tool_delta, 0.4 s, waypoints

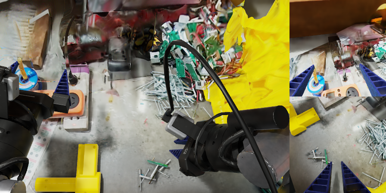R 69 761 166, -54 81 21, 47 8 88, 23. L -219 643 304, 16 26 95, 99 2 -17, 103. Camera 835, 0 94 35, 100 0 0

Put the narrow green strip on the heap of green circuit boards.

R495467534506498476489
